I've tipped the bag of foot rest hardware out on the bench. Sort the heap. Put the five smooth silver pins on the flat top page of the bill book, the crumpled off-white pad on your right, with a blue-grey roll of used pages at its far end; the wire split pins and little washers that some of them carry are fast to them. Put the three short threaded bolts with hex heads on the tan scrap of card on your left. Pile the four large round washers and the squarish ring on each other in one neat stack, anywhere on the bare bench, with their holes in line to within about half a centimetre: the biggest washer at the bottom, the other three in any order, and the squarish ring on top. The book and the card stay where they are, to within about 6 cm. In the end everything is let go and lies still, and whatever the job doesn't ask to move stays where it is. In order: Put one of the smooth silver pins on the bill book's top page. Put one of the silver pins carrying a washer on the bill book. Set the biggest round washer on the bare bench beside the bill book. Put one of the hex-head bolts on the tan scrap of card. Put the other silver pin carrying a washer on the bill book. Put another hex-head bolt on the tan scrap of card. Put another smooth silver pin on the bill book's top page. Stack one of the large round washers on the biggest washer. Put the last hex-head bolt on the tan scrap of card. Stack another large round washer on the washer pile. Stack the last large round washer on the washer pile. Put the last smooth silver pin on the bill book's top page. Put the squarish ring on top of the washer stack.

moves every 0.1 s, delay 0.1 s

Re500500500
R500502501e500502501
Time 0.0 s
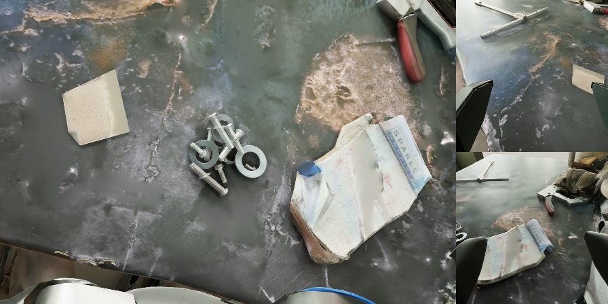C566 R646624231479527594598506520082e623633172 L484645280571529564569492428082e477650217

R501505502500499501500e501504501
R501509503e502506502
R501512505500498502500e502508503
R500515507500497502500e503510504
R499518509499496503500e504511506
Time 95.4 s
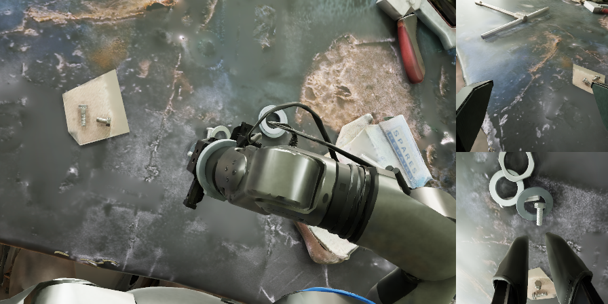C566 R561669269507597524469525408015e590602244 L484645280571529564569492428082e477650217

R500524502
R501520503
R501510503
R501504502
R500499502
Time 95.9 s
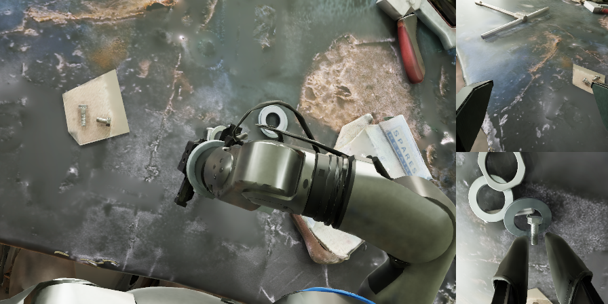C566 R561676269507597523468524408015e590606247 L484645280571529564569492428082e477650217

R500498501
R500497501500499500485
R500498501500499500485
R500498502501499500495
R500498502
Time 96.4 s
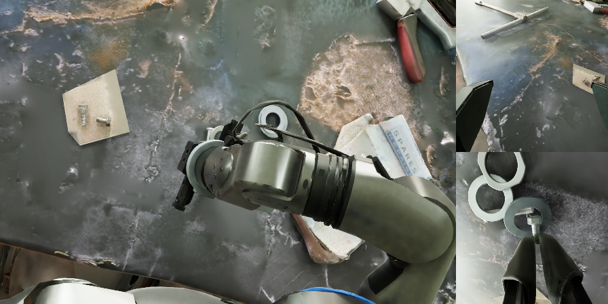C566 R561676269507597522469523408005e590606247 L484645280571529564569492428082e477650217

R500498501
R500493501
R500488501
R500481500
R500476500
R500482500
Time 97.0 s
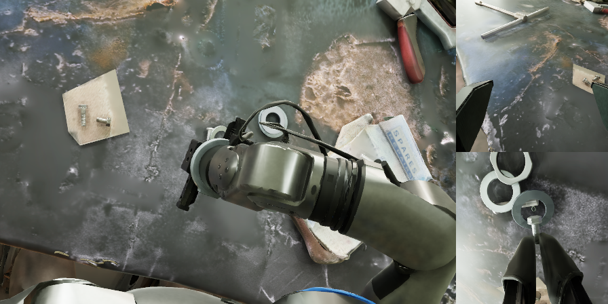C566 R561671269507597524470525408005e590604245 L484645280571529564569492428082e477650217

R500492500
hold
hold
hold
R495499505499508501496
R489500508498516503496
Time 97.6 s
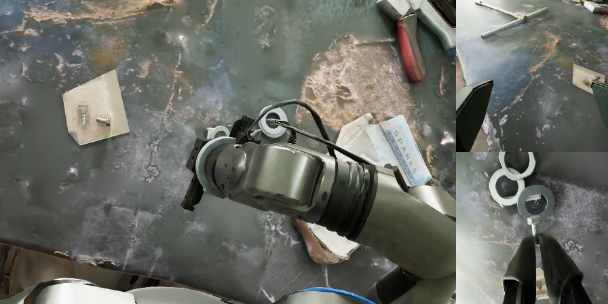C566 R560668270507597524468525408005e589602244 L484645280571529564569492428082e477650217

R485501509497522504496
R485501510497524505496
R484500511497525506496
R484500512498525506496
R484500512498525506496
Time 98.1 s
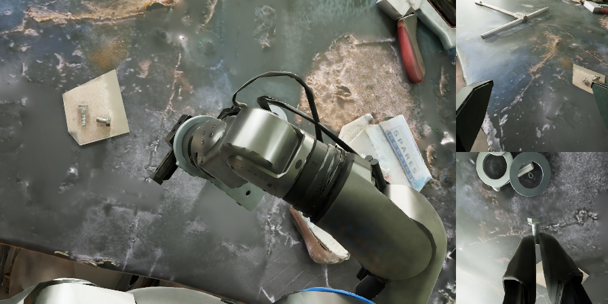C566 R554669274509598518440519423005e580603244 L484645280571529564569492428082e477650217

R484500512499525506496
R485499512499525507496
R485499512500525506496
R485499513500525506496
R484499514501525506496
